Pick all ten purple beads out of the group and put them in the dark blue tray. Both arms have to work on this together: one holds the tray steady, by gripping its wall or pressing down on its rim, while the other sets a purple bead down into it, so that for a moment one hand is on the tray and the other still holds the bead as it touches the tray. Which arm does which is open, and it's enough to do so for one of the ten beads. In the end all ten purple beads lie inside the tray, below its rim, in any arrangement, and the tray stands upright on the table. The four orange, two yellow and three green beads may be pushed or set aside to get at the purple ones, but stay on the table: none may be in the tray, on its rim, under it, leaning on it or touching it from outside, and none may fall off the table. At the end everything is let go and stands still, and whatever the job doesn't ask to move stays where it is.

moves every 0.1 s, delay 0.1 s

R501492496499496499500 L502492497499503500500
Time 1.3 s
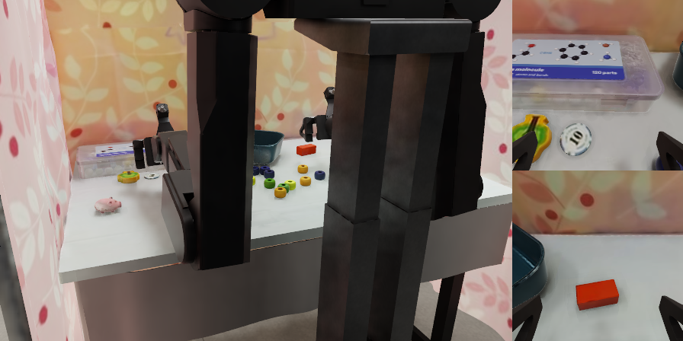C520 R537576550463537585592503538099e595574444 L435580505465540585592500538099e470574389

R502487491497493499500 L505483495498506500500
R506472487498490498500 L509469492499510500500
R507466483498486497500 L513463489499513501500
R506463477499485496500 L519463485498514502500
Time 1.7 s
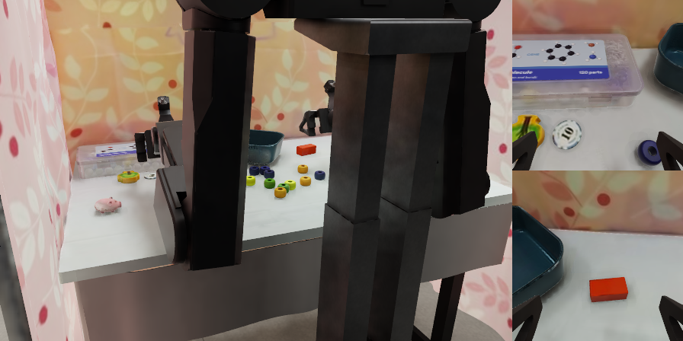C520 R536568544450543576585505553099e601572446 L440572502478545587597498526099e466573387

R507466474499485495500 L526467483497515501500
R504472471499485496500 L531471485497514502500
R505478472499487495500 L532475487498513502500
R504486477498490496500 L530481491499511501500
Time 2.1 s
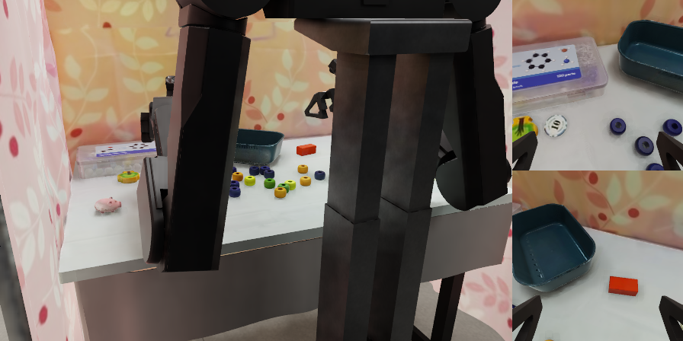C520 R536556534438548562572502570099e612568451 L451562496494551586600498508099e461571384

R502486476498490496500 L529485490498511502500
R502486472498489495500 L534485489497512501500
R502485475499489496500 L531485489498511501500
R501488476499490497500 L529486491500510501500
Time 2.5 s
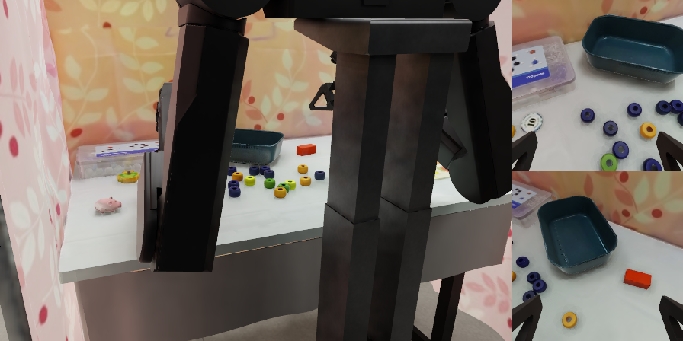C520 R536550525431552551560501580099e618564453 L462558493506555584600498494099e459570384

R501491478499492496500 L524491491499509502500
R500492479499492497500 L523492492499508501500
R500493483499493498500 L519494493499506501500
R501497488499496497500 L514495495500505500500
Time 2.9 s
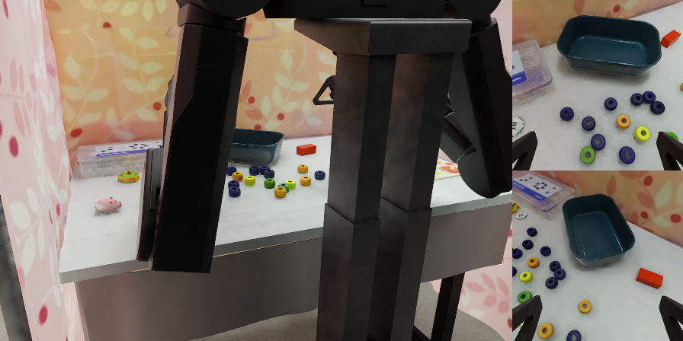C520 R536546519429555544552500585099e622562455 L469555490512557581599499486099e458570384

R500497490499496498500 L513495496500505500500
R499497489499496498500 L512496496499504501500
R501499491500497498500 L512495497500504501500
R499497491500496499500e512491506 L511495498501504501500
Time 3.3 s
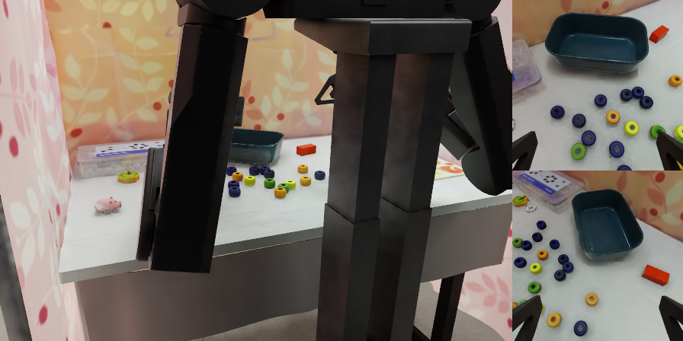C520 R536545516428556541549500587099e625560456 L473555488515558580598499482099e458570384

R500498490499496498500e513490508 L510496497500504501500
R501498490500496497500 L510496497500503500500
R499497492 L509495498
R500499495 L507496499e493498502
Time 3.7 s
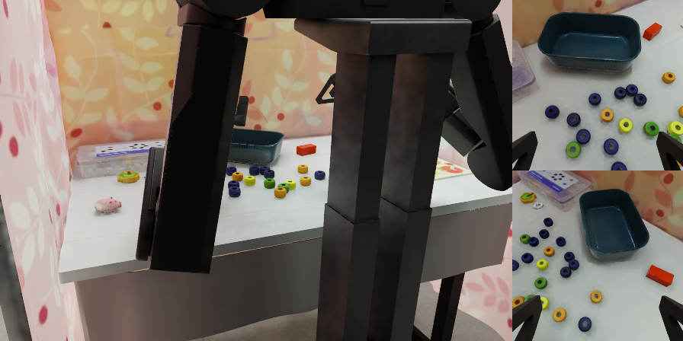C520 R536544513427557538545499589099e627558458 L475554488517559579598500479099e458570385

R500500497 L505496500e493498502
R501501498 L503498499500503502500
R501501498 L501498499
R501501498 L502498499
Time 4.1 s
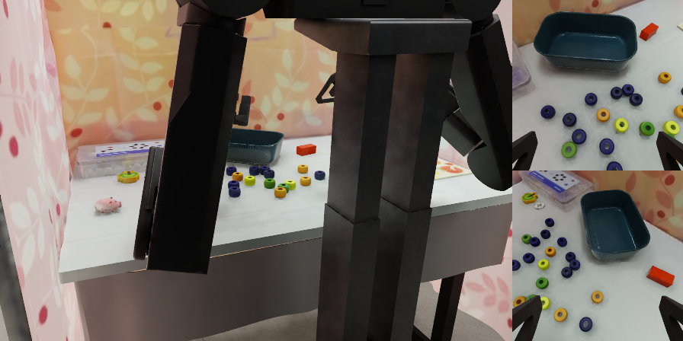C520 R536544513427557537545499589099e627558458 L476555487518559578598499479099e457570385

R500501498 L502497500
R500500498 L501498500
hold
hold
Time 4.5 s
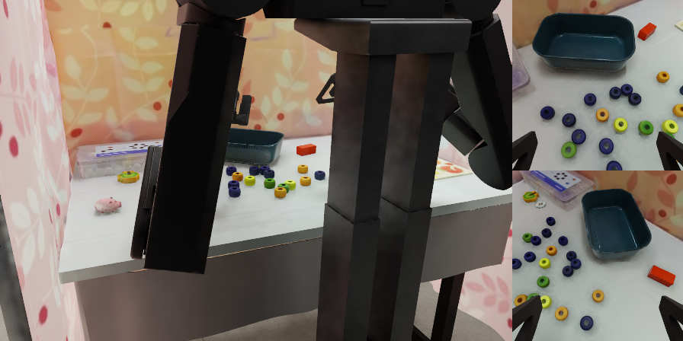C520 R536544512427558537545499589099e627558458 L476554487518559579598499478099e457570385

hold
hold
R492501495499503498493 L495500513500500499494
R484501491498505497493 L490500525500500498494
R471496485498504500481 L483502535499500498486
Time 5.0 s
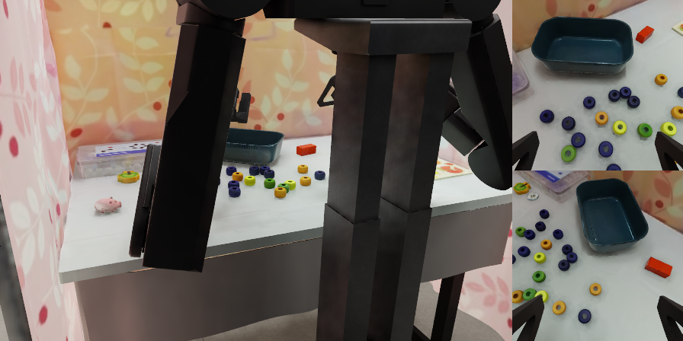C520 R535547511433563538549499587092e624560459 L476552491520557580597499476093e455570389

R469495486499506500485e461519510 L482507535497500498489
R469496485498506500493e463516511 L481508534497499498495
R469501484498504498485 L482508534497499498489e481493528
R466503486498505500485 L481509534497499498489e480491527
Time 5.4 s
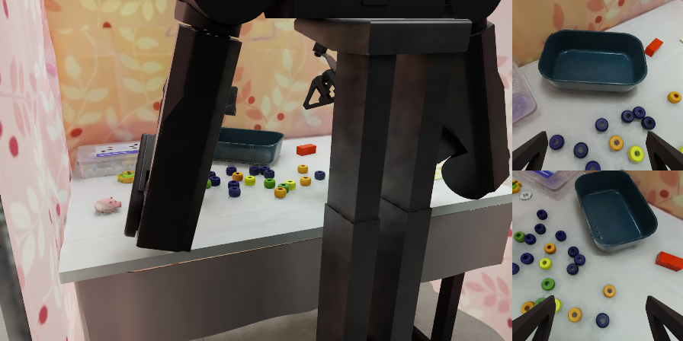C520 R526548506442568545559497581069e610567460 L470552505523558578597495475076e449568402

R466507485497506500493 L481509535497500498495
R477506491497503500500e473508498 L487509523498499498500
R479514493496502500490e483505498 L489509523498499498489
R482521499498504496490 L488508528497500498489
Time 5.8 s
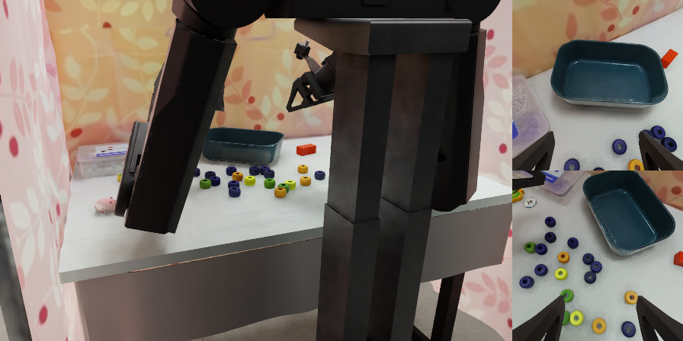C520 R517550502445569548565498576056e595572457 L465553515525558578596493474065e443565412

R476526495495505497494 L483510536497499497494
R481518495496503499500 L488505525
R487524495496501499500 L492511522497500497489e494493517
R491531500497502498500 L492511529498501497489e493491522
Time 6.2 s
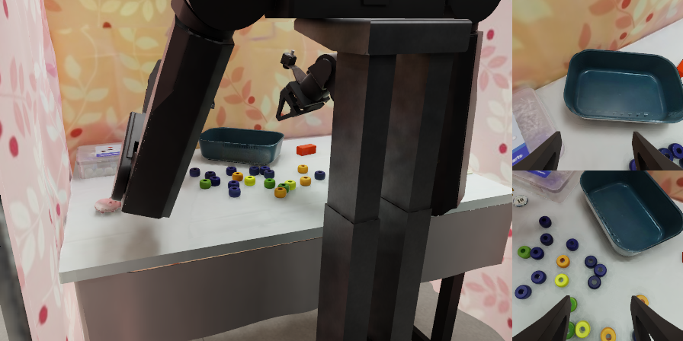C520 R510555502448569549568499573050e591574454 L461554525527558577596490474053e439562421

R490539499496502497500 L484513536497500498495
R493528498496502497500 L488508524497499498500
R494528499496501498500 L491514522497499497490
R491529502 L493516529498500497490
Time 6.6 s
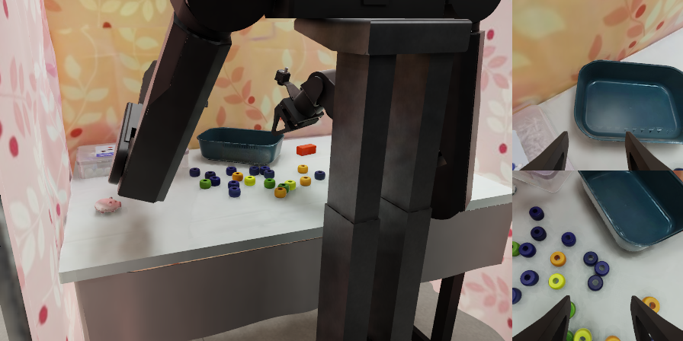C520 R508564504450570550569499572050e592574451 L455554536528557577596490473042e436558429

R494540501496501498500 L490523534495500496495
R498531499496501497500 L493512524497499497500
R498527500497501497500 L497520515498499497500
R496524502 L502527512
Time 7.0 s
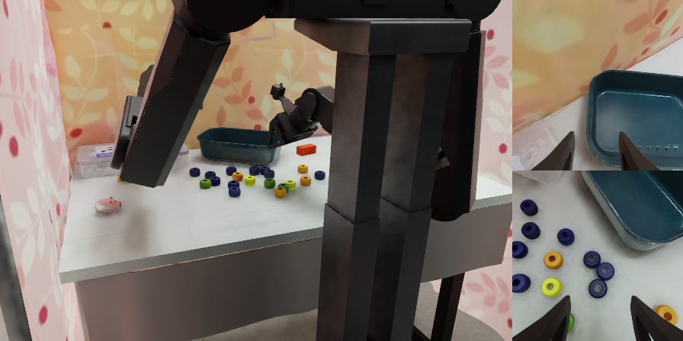C520 R506573505450571549570499572050e592574449 L452557547530556577595487473036e436555436

R498529500497501498500 L502535511496500498500
R498526499497501498500 L502529509496500499500
R499521498497501498500 L502520507497499500500
R499517499 L502514507
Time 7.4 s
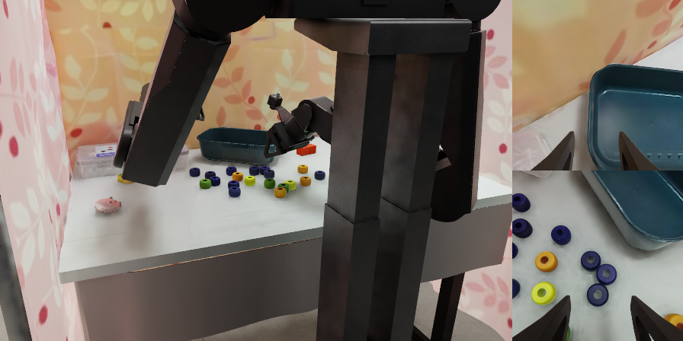C520 R504580506451572549570499571050e593574449 L452568549531559575595485473036e436555437

R499515499 L504513506
R499514498 L503515504
R499514497 L503514503
R499513497 L503513503
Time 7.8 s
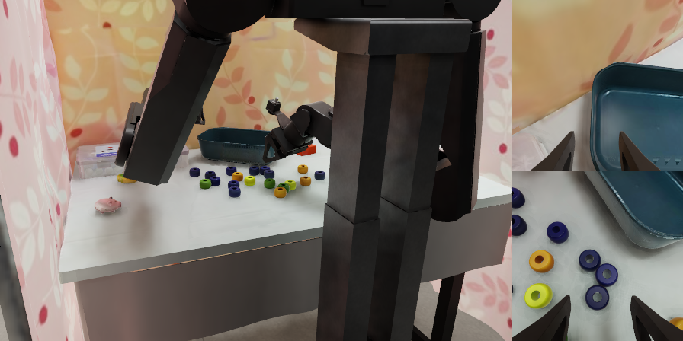C520 R504582507451572549570499571050e593574448 L452571551530559575595485473036e437554438

R500514497 L504512504
R499513497 L504512504
R500511497 L503509503
R500509497 L503506501
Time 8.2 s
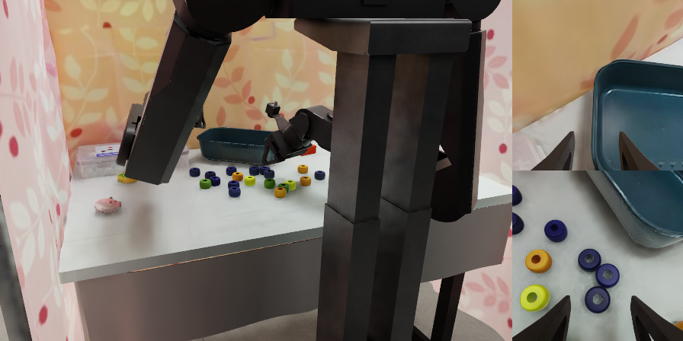C520 R504584507451572549570499571050e593574448 L452574552531559575595484473036e437554438

R500507497 L503504501
R500507496e496501492 L503504501
R500507497e496501492 L503504501
R500507497 L503504501
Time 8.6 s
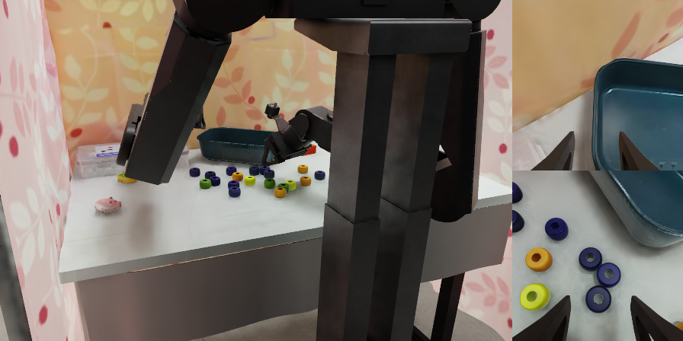C520 R504585507451573548570499572050e593574448 L453574552530559575595485473036e437554439

R498504498 L503504501
R499502499 L501503500
R499501499
hold
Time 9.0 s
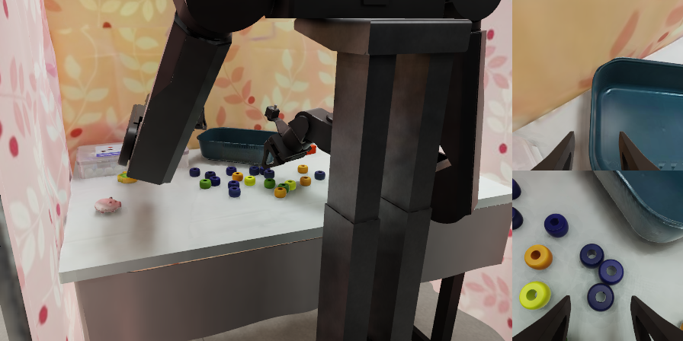C520 R503586506451573548570500571050e592574447 L453574552531559575595484473036e438555439

hold
hold
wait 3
R498506502 L503506510500501499500
R496512504 L506512519
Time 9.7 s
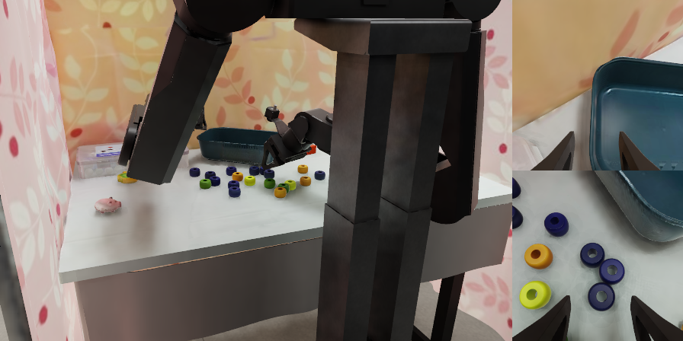C520 R503587506451573548570500571050e592574446 L453575553531559575595484473036e438554441

R497517504 L507515523
R497516504 L508515521
R498511503500500499487 L504514515
R498506502500500500487 L502512510
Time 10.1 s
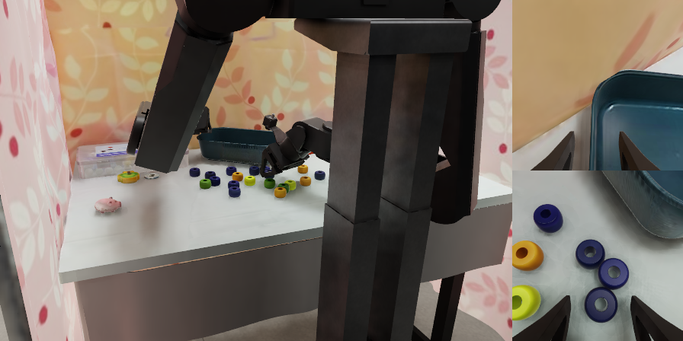C520 R502593507453574548570499571043e592574446 L457581561532558575595483473036e440551447

R497500502500500501469 L500506505499501500490
R498498501500500500476 L500501502499501500490
R498496502500500500487 L499498501500500500487
R498495502500500501487 L500497501500500500493
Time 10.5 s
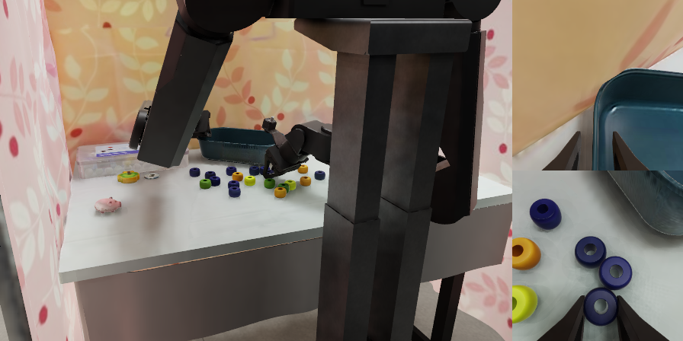C520 R502594507452574548570500571026e591574446 L457583562532559574595483472022e440550450

R498483503500498501487 L500497501500500500490
R498471504501496500490 L500497501501500500494
R494461512502493501490 L500497501501500500485
R490451522504491503490 L500498501500500500488
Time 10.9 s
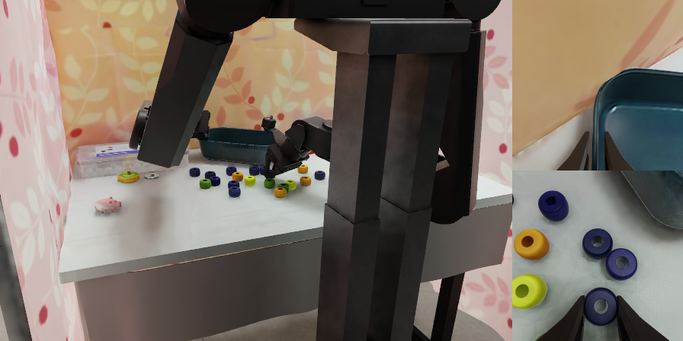C520 R501590504452578540566502575026e591574449 L457583562532560574595483472003e440550450

R493451528506491502490
R494462532504489501490 L499498501
R491470535503486500490 L499499500
R494476538505490499490
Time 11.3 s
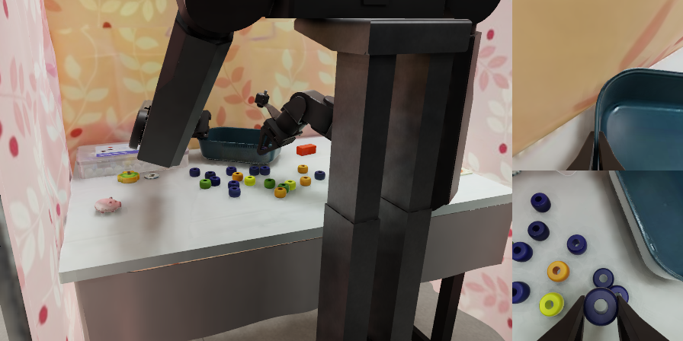C520 R496576512443576531551503586026e589571464 L457583562532560574595483472003e440550450

R494487539503491498490
R491496536501487498490
R494497539502490497490
R494497541502491497490
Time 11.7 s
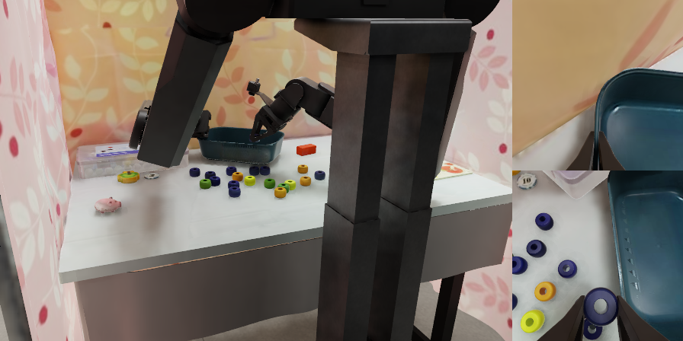C520 R492573524439576522536501593026e587565481 L457583562532560574595483472003e440550450

R490499538501488498490e499471549
R494500539502491497490e500471545
R498502536503491495490
R496505527501491497490
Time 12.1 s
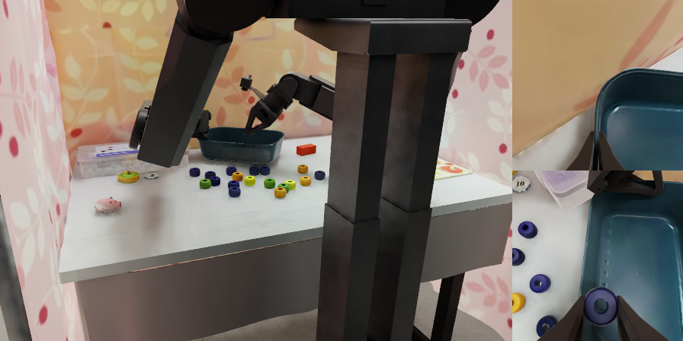C520 R487573535436576512519501598026e586557496 L457583562532560574595483472003e440550450

R496505525501493497490
R498502524501495498490
R501499519501498498490
R502501513501499498490
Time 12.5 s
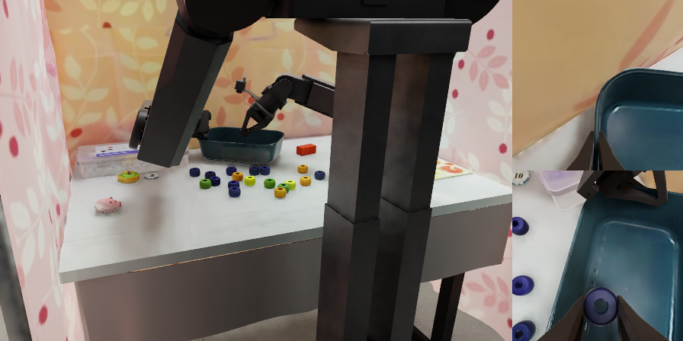C520 R484575541437578506511501599026e583552502 L457583562532560574595483472003e440550450

R500502508501497499490
R500503508501497499490
R500500510
R499499509502498500490
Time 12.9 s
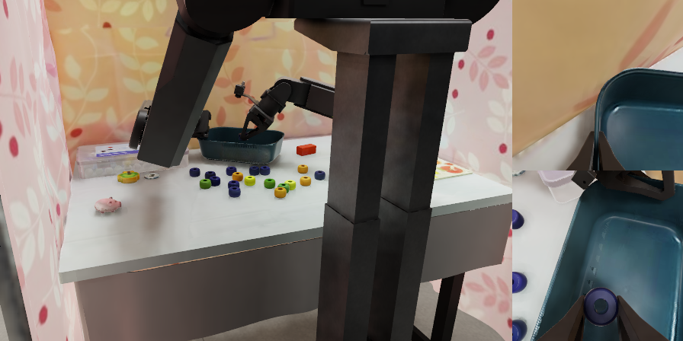C520 R484579541438578503507502600026e582551504 L457583562532560574595483472003e440550450

R498500508502497500490
R500499510502498499490
R501496509
R500493508
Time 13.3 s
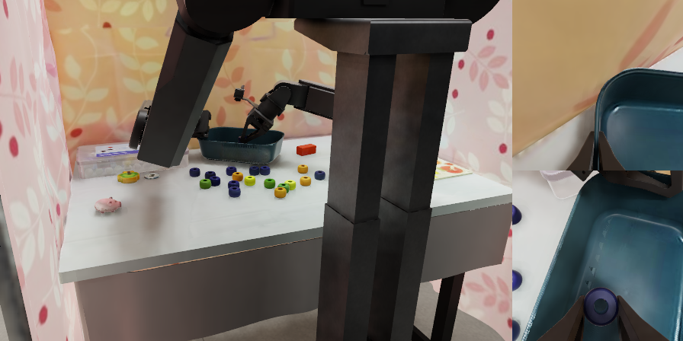C520 R484581541438578501504502600026e582550505 L457583562532560574595483472003e440550450

R500492507
R500492507
R500492507
R500493506
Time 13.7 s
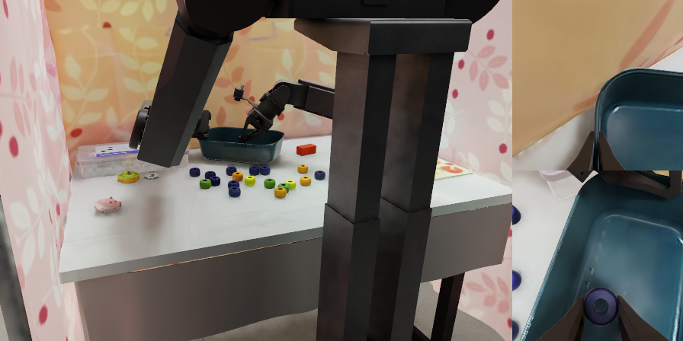C520 R483580542438578502504501600026e582549505 L457583562532560574595483472003e440550450

R501497503
R502500502
R502500501
R502500502
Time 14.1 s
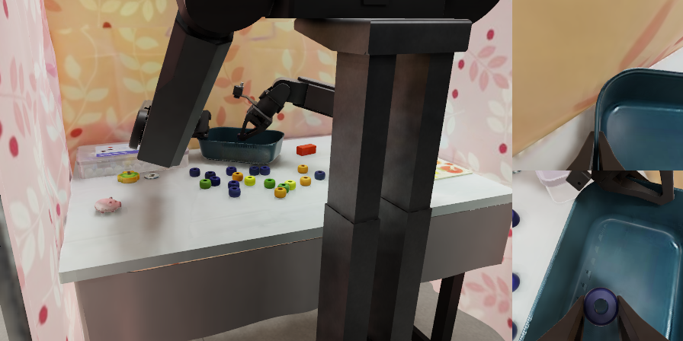C520 R483579542438578502504500600026e582549506 L457583562532560574595483472003e440550450

hold
hold
hold
R496508502
R493517503
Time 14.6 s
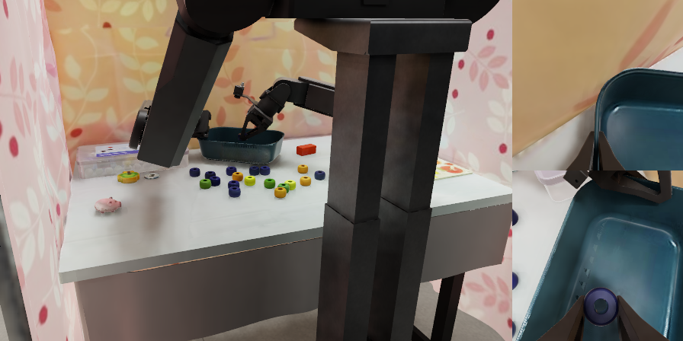C520 R483579543437577503504499600026e581548506 L457583562532560574595483472003e440550450

R491526502
R487529498
R486526495
R488522495
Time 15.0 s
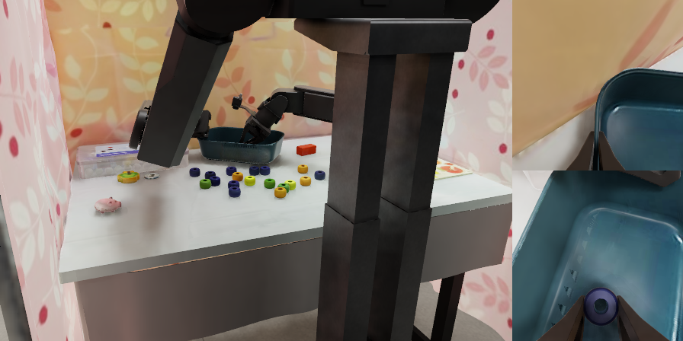C520 R481590545438578503504499600026e579548507 L457583562532560574595483472003e440550450

R492515497
R492511497
R493509496
R495510493
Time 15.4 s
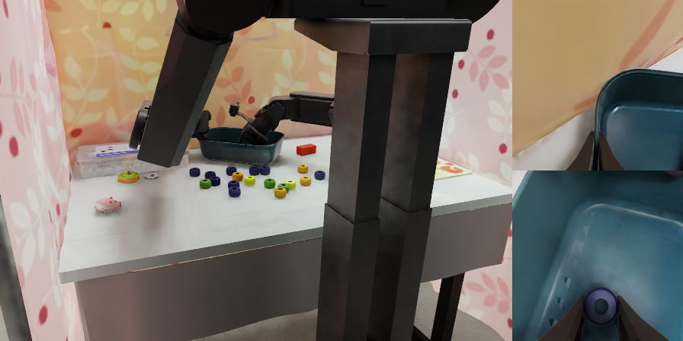C520 R479593546437577504504499600026e577548507 L457583562532560574595483472004e440550450

R496510492
R497511492
R497511492
R498511492
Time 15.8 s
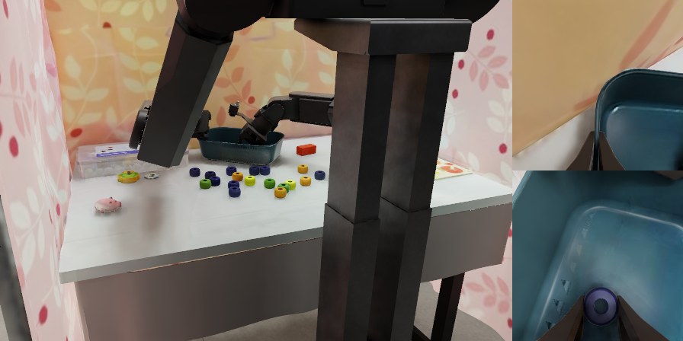C520 R479593547436577504504499600026e576548507 L457583562532560574595483472004e440550450

R498506491498500498514
R498501491499500498514
R499489492499501500511
R500478492
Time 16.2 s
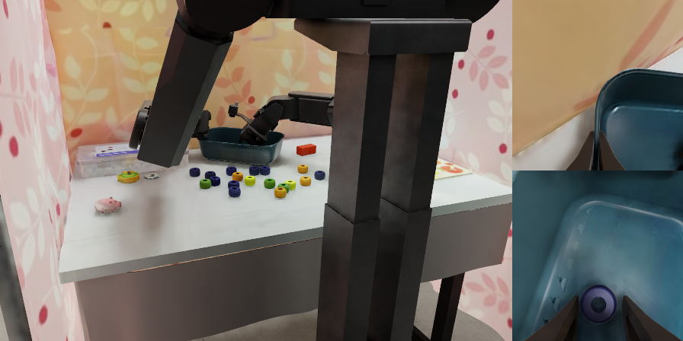C520 R480592546439579504505499600038e577548507 L457583562532560574595483472004e440550450

R503465491500502502500
R510460492500505500500
R508461480500508501500
R503465469500510502500
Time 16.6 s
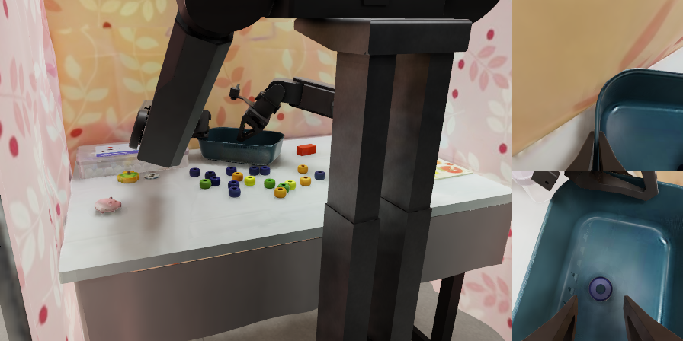C520 R483577546442581511516498599038e579550504 L457583562532560574595483472004e440550450

R497481455500510503500
R493494451500511503500
R488498453498507503500
R488497454498507503506
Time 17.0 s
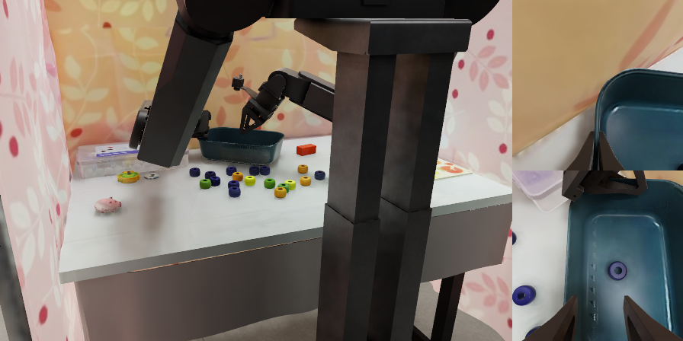C520 R484573533445581521533498594038e580558494 L457583562532560574595483472004e440550450

R491496458499510502506
R490499455497507503500e491517473
R489503453497507502500e489516471
R493503457499510500500
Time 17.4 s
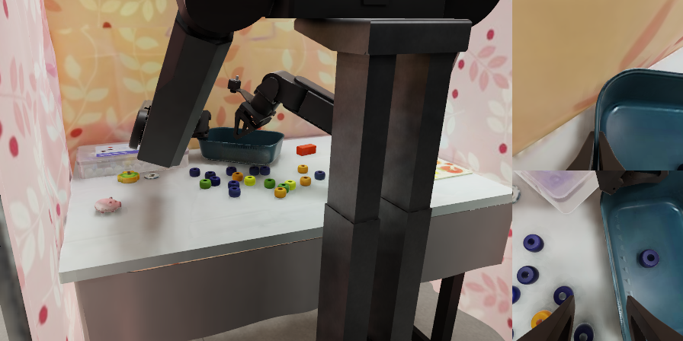C520 R484573523451581532549495587043e576565484 L457583562532560574595483472004e440550450

R489502457496507503500
R488513468496503503500
R493520488498504501500
R496525492497503499500e499503492
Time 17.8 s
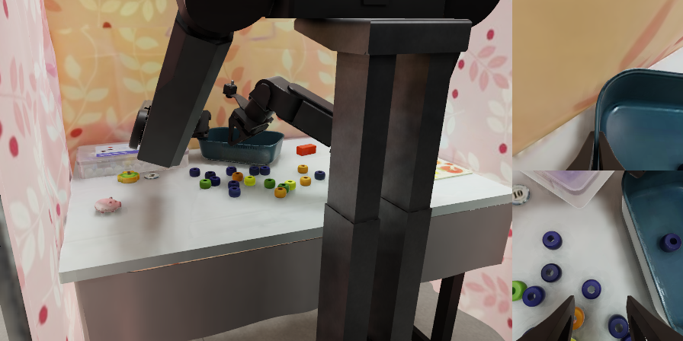C520 R481575514451580536557498582043e573569477 L457583562532560574595483472004e440550450

R495526491497502499500e499503493
R496521491498501499500
R499518493497502499500
R500517492497501499500
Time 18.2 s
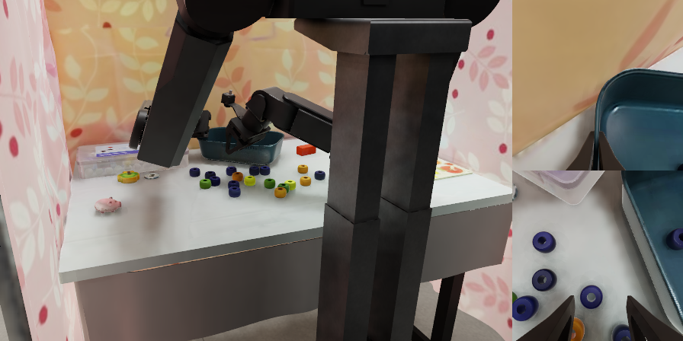C520 R479581514453580537559498580043e573569476 L457583562532560574595483472004e440550450

R498516492497501499500
R498515492497501499500
R497514491e500501497
R496513490e500501497
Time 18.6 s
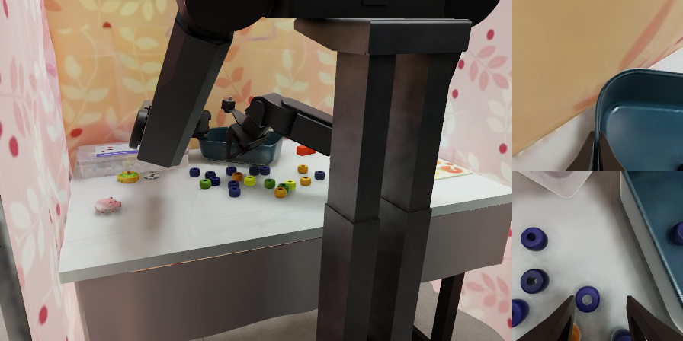C520 R479584515454580537561498579043e573569475 L457583562532560574595483472004e440550450

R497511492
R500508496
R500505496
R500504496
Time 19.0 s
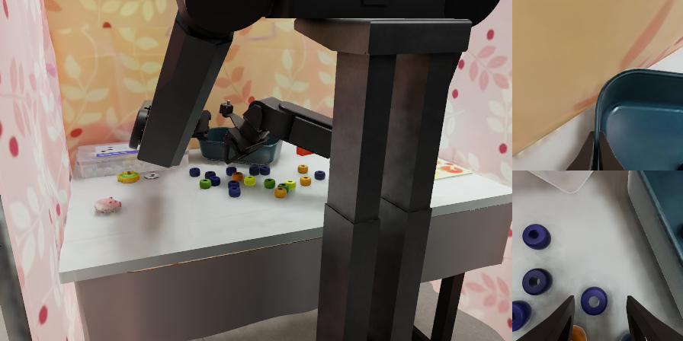C520 R478586514454581537560498580043e573569475 L457583562532560574595483472004e440550450

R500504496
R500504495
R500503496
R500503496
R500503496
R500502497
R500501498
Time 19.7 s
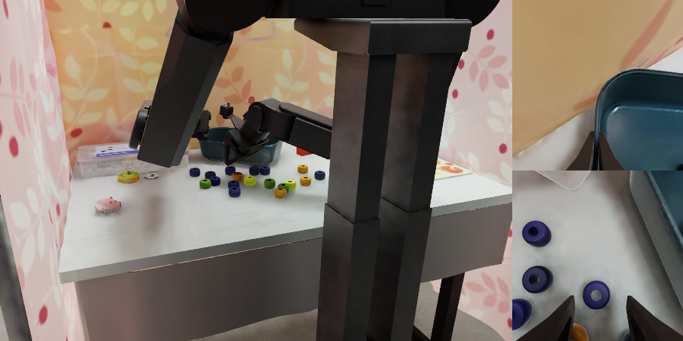C520 R478587513454581536560499580043e573569475 L457583562532560574595483472004e440550450

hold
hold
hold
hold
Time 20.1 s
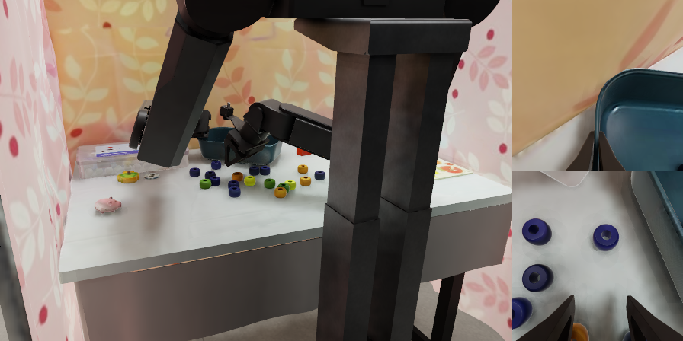C520 R479587513454581535560499580043e573569474 L457583562532560574595483472004e440550450

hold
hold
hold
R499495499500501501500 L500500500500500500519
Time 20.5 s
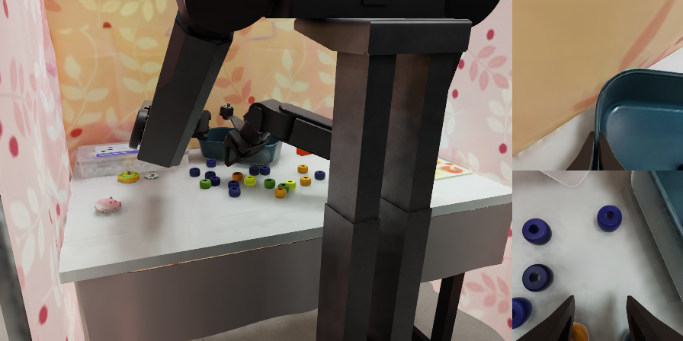C520 R479587513454581535560499580043e573569474 L457583562532560574595483472004e440550450

R500491499 L500500500500500500519
R501485498 L499498497500500500529
R501479500502501502500 L498495494500500500516
R499473503503503503500 L493485486501500501510
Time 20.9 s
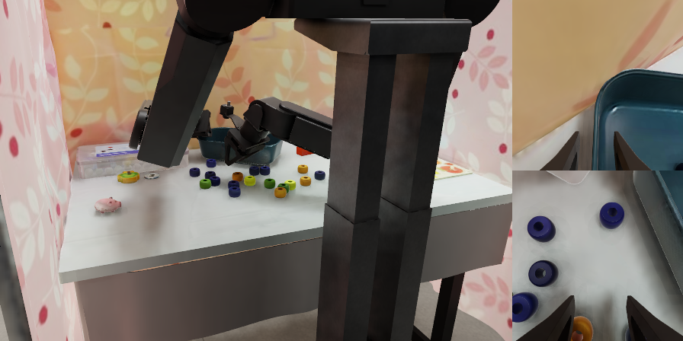C520 R479585511455582535561500579043e572570474 L457581562533560573594483472034e440550448

R497470503503503502500 L487481478
R492470507503504503500e488495512 L483479473502499501505
R489472511504505504500e486493514 L484475473
R488473514506503503500 L488475477
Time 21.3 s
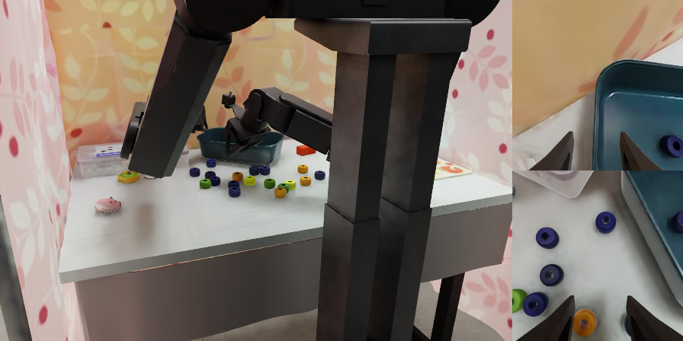C520 R479578512456581539567501574043e569569474 L452574552532560573595483472039e437553440

R482480516505505504500 L481482481502494502500
R478487520505507504500 L474488482502488502500
R477495523504507502500 L470492479501485503508
R480501524504507501500e479489516 L467493478500484505508
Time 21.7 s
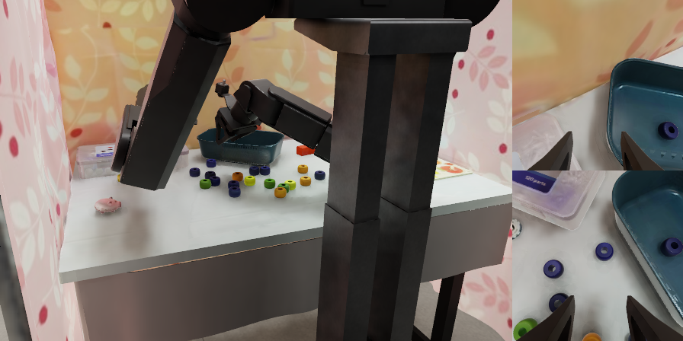C520 R471574516455577545572501569043e562568477 L443570545520560577598484487043e436557432

R488501520503506501500e489490518 L479492486501490504505
R490506517503503499500 L479490486502490503506
R489511517504503500500 L471491482501486504505
R491510513502503499500 L478494484500490503500
